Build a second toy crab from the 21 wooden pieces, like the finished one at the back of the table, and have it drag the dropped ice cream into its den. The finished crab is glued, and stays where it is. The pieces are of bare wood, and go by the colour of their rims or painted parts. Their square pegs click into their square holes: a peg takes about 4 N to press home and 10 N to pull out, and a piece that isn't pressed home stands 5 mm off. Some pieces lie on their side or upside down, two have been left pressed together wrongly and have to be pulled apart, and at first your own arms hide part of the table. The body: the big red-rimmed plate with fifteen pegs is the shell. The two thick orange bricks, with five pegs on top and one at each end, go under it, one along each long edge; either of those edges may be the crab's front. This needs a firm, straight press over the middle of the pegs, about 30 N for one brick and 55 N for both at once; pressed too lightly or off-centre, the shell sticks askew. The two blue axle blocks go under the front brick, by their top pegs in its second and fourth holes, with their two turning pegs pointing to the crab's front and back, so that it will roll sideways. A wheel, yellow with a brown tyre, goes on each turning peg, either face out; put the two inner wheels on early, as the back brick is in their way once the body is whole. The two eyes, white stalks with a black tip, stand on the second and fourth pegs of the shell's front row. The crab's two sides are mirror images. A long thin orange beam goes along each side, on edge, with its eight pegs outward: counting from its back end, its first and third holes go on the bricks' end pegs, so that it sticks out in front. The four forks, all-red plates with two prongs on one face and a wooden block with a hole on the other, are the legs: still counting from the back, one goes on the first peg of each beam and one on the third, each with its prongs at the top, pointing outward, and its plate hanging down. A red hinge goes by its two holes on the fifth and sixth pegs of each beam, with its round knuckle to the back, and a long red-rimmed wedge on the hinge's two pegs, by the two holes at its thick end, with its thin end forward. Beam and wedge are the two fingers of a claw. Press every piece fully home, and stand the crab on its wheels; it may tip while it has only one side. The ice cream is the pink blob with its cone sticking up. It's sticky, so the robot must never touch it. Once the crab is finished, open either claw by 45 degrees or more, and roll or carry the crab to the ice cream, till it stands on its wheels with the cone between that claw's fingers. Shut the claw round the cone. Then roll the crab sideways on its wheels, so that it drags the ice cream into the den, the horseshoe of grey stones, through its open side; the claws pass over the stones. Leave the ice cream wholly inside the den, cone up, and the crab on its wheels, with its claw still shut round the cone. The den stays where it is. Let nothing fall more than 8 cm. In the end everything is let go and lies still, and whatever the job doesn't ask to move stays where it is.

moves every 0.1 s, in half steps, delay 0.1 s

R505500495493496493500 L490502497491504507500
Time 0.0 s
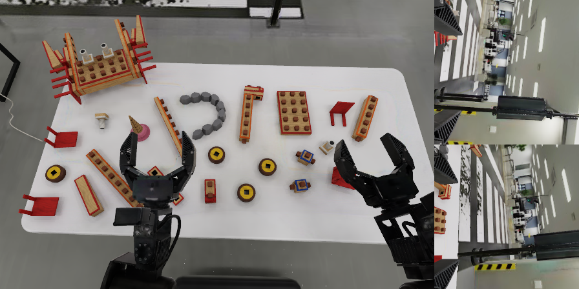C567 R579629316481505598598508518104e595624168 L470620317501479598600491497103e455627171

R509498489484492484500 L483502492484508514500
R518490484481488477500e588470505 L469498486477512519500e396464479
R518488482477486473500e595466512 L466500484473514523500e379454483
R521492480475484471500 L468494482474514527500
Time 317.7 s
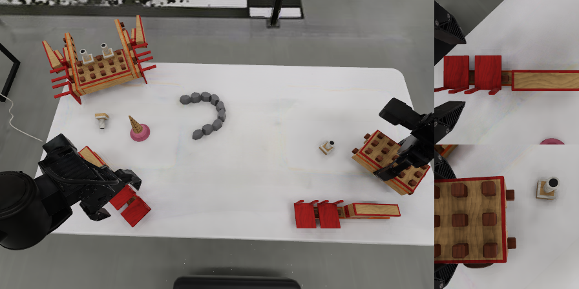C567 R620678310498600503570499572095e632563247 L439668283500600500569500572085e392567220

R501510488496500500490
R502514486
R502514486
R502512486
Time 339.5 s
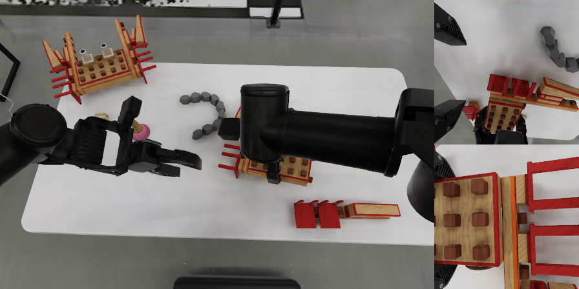C567 R546675309529595492527499596095e570574270 L485658301572570500570428499082e405575243

R498504498
hold
Re500490502
Re500490502
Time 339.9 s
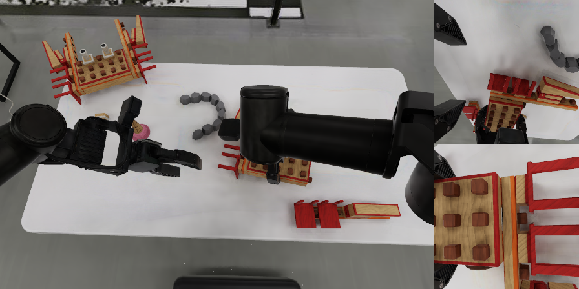C567 R546676309529595492527499596095e570575270 L485658301572570500570428499082e405575243

Re500490502
R500500498500500502514
R500500498500500502509
R500500500500500500508
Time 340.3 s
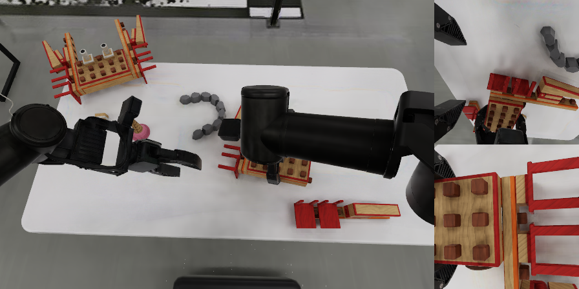C567 R545676309529596492527500596097e570575270 L485658301572570500570428499082e405575243

hold
hold
hold
hold
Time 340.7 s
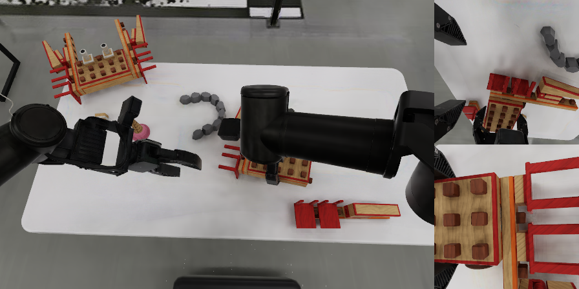C567 R545676309529596492527499596103e570575270 L485658301572570500570428499082e405575243

hold
L512500503506508503500
L522500505513516506500
R492472501 L541492507519526506500
R483444504 L547490512523530507500
R494428499501496504500 L549488510523528507506
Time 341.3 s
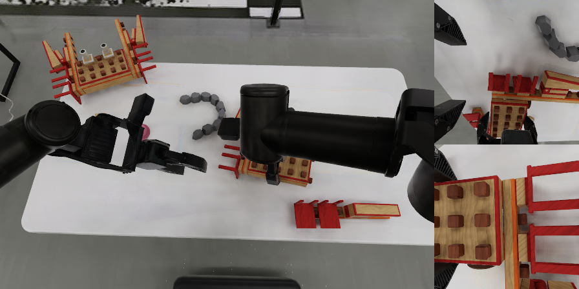C567 R545673309529595492527500596103e571573270 L489660301568574498572433483082e407575246

R509428489501492506500 L541490509521524507506
R518440488499494506500 L533492508516520504505
R527462477499488508500 L531490508514518504500
R545480463499482512500e594460494 L529492508515520506500
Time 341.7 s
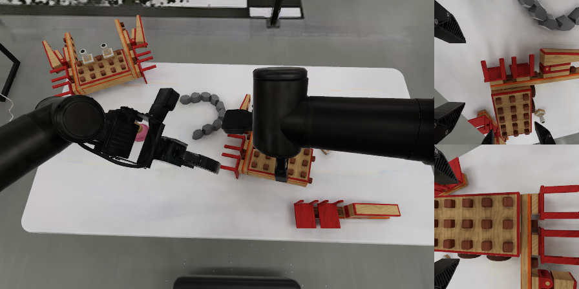C567 R547661307526596494522500598103e580564272 L496659302563577497571440463087e411574251

R558486455498480514500e607456485 L533492508515520506500
R542486473499486508500 L526492505510514503500
R542492469499486508500 L524492505510514503500
R549496462500480512500 L523494507512518503500
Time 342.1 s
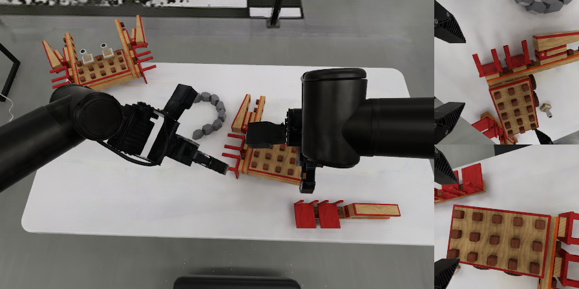C567 R556658300519598495510503599103e598557269 L501659304560580497568447450088e414574254

R564496458500480512500 L532494504514522504500
R542498469499486508500e558468471 L522496503510514503500
R542500467499486508500e557468465 L524494501510514503500
R553498462501482510500 L524496505511518505500
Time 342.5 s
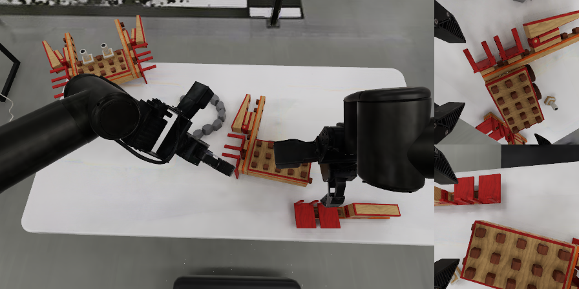C567 R565658292511599497497503600103e613552262 L505659304557582496563454438088e418573257

R566500454501480510500 L534494504511522505500e529482526
R544500467501486506500 L522496505507516505500e522484519
R545502465501486506500 L522496505509518505511
R551502462503482510500 L525496507513522506511
